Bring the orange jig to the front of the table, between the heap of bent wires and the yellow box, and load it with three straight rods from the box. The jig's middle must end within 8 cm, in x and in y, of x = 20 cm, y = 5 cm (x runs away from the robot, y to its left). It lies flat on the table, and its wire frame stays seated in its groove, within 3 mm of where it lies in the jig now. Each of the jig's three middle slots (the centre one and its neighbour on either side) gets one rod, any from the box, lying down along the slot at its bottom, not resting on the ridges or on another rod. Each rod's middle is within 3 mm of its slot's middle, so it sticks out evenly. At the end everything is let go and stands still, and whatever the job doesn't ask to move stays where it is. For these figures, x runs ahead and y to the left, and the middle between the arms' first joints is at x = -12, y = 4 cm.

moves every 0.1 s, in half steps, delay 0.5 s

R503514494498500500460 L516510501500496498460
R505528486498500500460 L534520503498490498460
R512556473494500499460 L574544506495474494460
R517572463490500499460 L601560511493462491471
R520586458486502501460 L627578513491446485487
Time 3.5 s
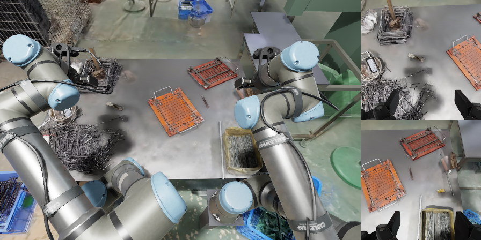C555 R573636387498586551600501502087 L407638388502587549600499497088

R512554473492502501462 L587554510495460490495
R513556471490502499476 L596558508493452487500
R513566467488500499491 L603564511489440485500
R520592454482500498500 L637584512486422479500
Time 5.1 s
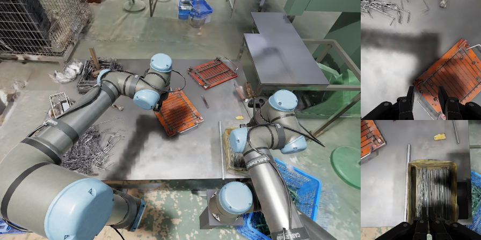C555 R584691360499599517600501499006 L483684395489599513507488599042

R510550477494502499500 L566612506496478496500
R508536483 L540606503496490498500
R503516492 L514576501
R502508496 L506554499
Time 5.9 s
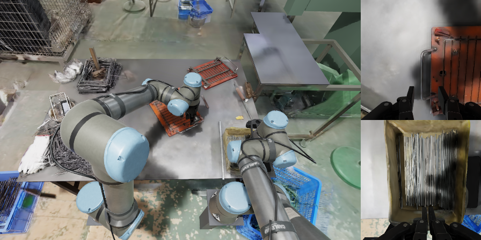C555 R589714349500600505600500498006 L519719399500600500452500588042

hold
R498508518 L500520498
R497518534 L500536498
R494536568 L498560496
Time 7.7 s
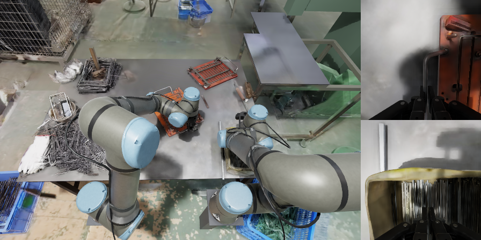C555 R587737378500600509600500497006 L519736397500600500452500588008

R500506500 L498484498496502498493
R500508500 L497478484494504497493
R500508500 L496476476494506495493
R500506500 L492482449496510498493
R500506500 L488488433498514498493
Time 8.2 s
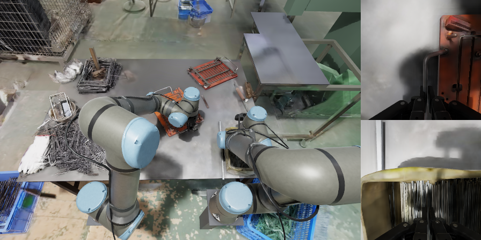C555 R587738377500600508600500497006 L519736397500600500452500588008

R500504500 L482494406500518500493
R500504500 L479496394502522498493
L478498382500524498493
L478498384500522498493
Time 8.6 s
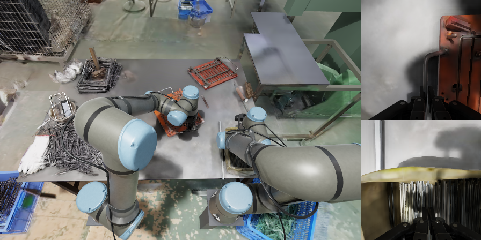C555 R587740377500600509600500497006 L518733393502600496455505589008

R500500500500500500494 L478498384500520500493
R498500500500500500494 L478498384502518500493
R498500500500500500494 L479496396502516500493
L482496408500514498493
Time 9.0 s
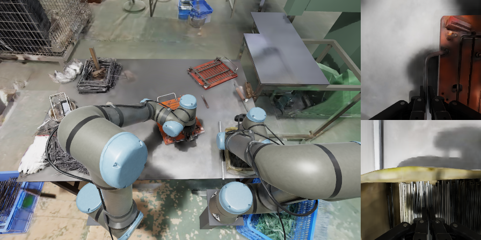C555 R587740377500600508600500497006 L514733374501600495467505594008

L488502435502510500493
L492508451504508500493
L496512476506504501493
L497510486
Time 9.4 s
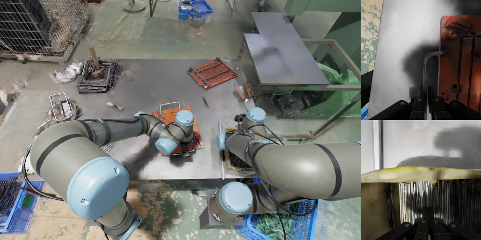C555 R587740377500600508600500497001 L509733352501600495478505597008

L500512498506500501529
L500514500506500501529
L500510500504500500529
L500504500502500500517
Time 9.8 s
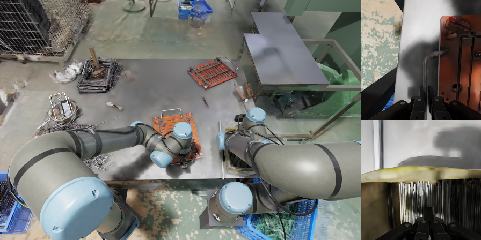C555 R587740377500600508600500497001 L507735342500600497484503599008

hold
hold
hold
hold
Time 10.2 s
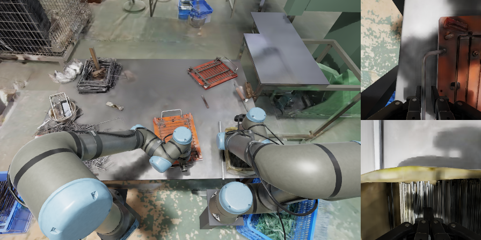C555 R587740377500600508600500497001 L507737342500600500484500599032

R500486500 L500484500
R500472500 L500466500
R500432502 L494426503
R502404502 L490400505
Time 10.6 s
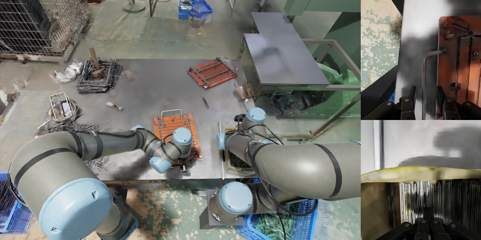C555 R587740377500600508600500497001 L507737342500600500484500599036

R484390503500496500498 L455398514
R466398501500494500498 L426414520
R417436503500472498498 L385440528
R383466502500452496498 L369454529
R353498501501428494498 L357464532
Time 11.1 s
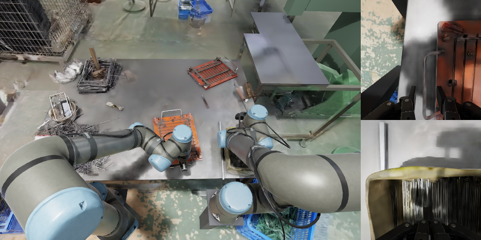C555 R586730377500600508600500497002 L506726342500600500484500599036

R351504501499422494498 L357462532
R355510501498418496498 L357462534
R361508502498418496498 L357464532
R367508500498418496498 L357464532
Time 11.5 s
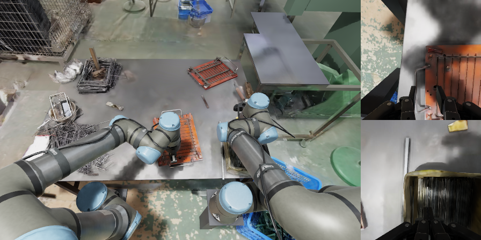C555 R574717378500600508599499512002 L488714346500600500484500599036

R369508503501416494498 L357464532
R369508503501418494498 L361464532
R367508502501416494498 L363464532
R357508502498418496498 L383468526
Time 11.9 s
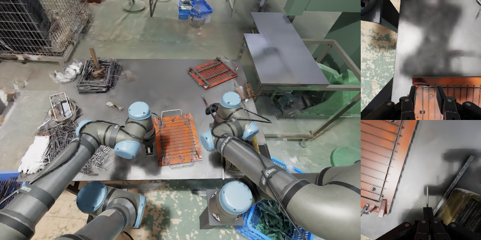C555 R547718378499600507581497559002 L462707352500600500484500599036

R349508503498416496498 L402472524
R351516503498426496498 L436482515
R359524502498434496498 L455488510
R402552501500462496498 L482494504
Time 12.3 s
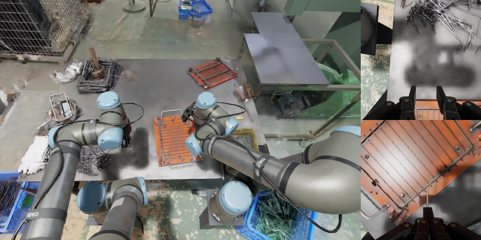C555 R522720378499600506540495592002 L436701358500600500484500599036

R436574502500480498498 L490496503
R476572502
R490554501
R500524500
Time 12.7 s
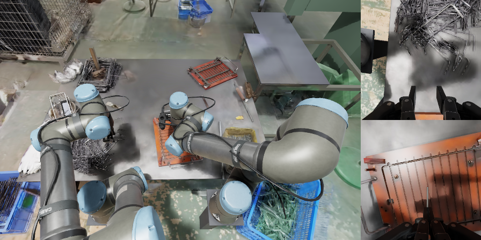C555 R499722378499600504497496600002 L423697361500600500484500599036

R502512500
hold
hold
hold
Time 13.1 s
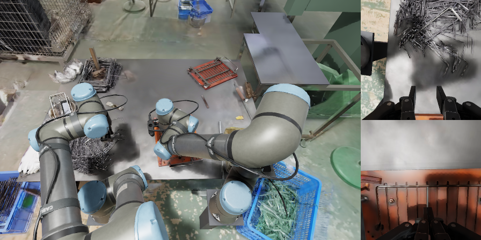C555 R487734378499600504483496599002 L421697361500600500484500599036

hold
R500506502
R500512502
R498514504
R500514504
R500512504498498500498
R500510504
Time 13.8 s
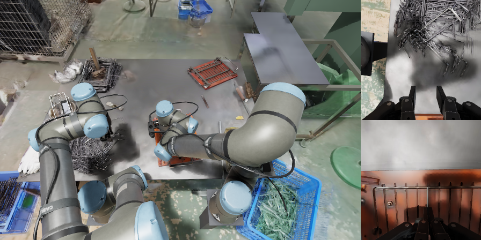C555 R487735378499600504483496599002 L421697361500600500484500599036

R498508502
R498506502
R498506502
R500504502
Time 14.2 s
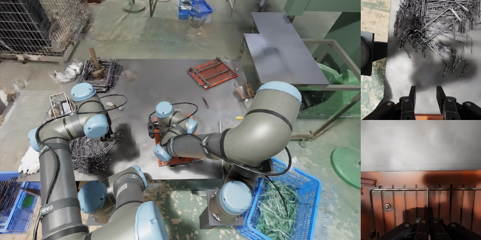C555 R487738378499600504483496598002 L421697361500600500484500599036

R500504500
hold
R500502500500500500514
R502500500
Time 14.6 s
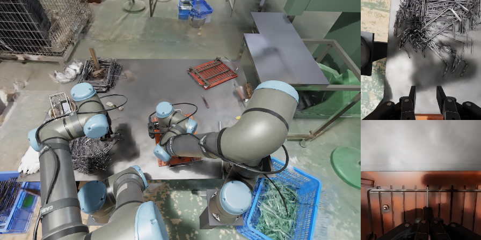C555 R487739379499600503482497598002 L421697361500600500484500599036

hold
R500500500500500500492
R500500500500500500490
R500500500500500500491
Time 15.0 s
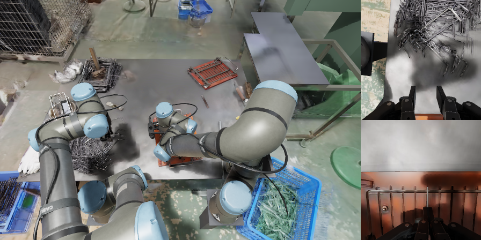C555 R487739379499600503482497598002 L421697361500600500484500599036

hold
hold
R500480500
R500460500
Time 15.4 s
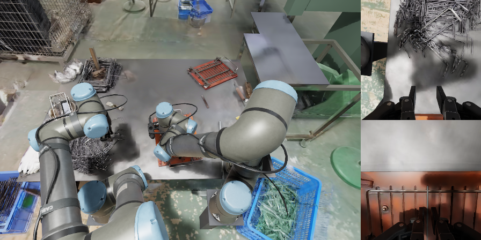C555 R487739379499600503482497598005 L421697361500600500484500599036

R514428497500502500494
R529412492500504500514
R572424478500524502500
R603450465500542502505
R639478454500562502492
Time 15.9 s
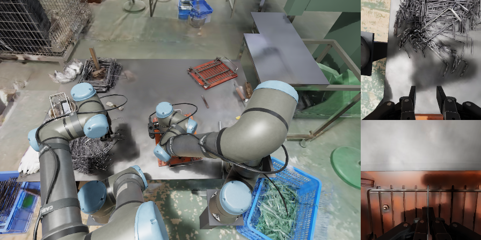C555 R487736378499600503482497598005 L421697361500600500484500599036

R647486451500570502487
R647490451500578502500
R641490454500580502500
R632490457500580502500
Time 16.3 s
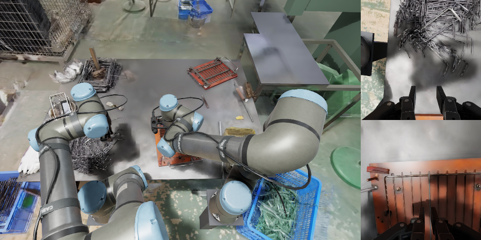C555 R498724375499600503495497600019 L421697361500600500484500599036

R630492457500580502500
R628492455498578502500
R630492455498578502500
R636490456498578502500
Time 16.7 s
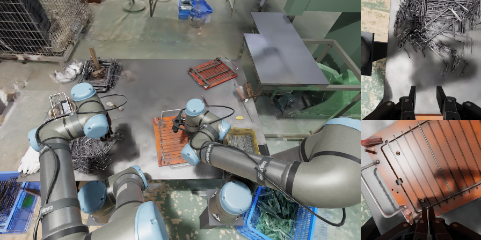C555 R525721366500600503541498591006 L421697361500600500484500599036

R641490454500580500500
R645490450500574500500
R647492451500568500500
R624508459500552502500
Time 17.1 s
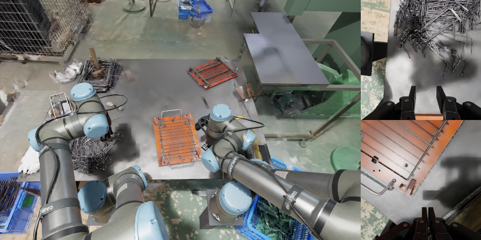C555 R549720358500600502580499560006 L421697361500600500484500599036

R599524467500540502500
R556562481500518502500
R531588489500508500500
R508592497
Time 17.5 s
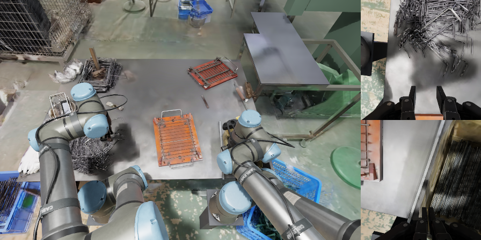C555 R572718350500600502598499521006 L421697361500600500484500599036

R504576498
R500554500
R500542498
R500520500
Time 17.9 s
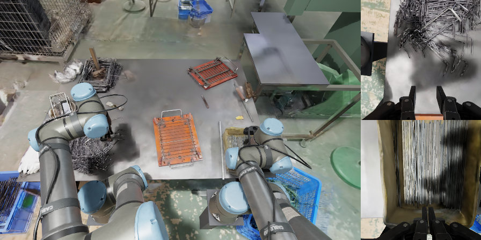C555 R589727345500600502600500499006 L421697361500600500484500599036

R500510500
hold
hold
hold
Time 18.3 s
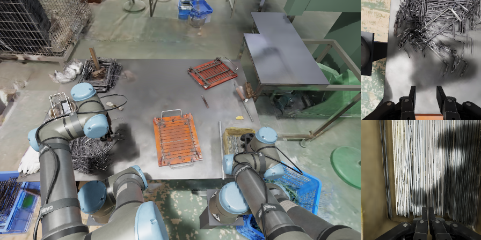C555 R589739345500600502600500499006 L421697361500600500484500599036

hold
R500504500
R500506500
R500508500
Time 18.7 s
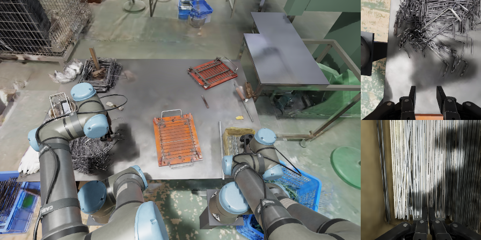C555 R589740345500600502600500499006 L421697361500600500484500599036

R500508500
R500506500
R500506500
R500504500
R500504500
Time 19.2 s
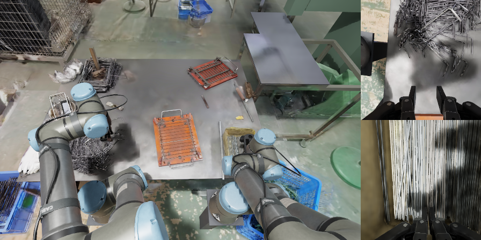C555 R589741345500600502600500499006 L421697361500600500484500599036

hold
hold
R500500500500500500494
R500500500500500500494
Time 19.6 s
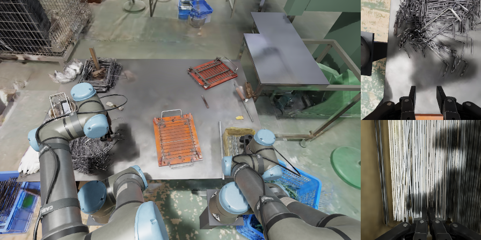C555 R589742345500600502600500499006 L421697361500600500484500599036

R500500500500500500494
hold
hold
hold
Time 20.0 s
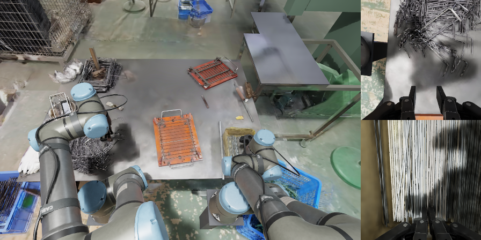C555 R589742345500600502600500499005 L421697361500600500484500599036

R500486500
R500472500
R500432502
R500404502
R489386509
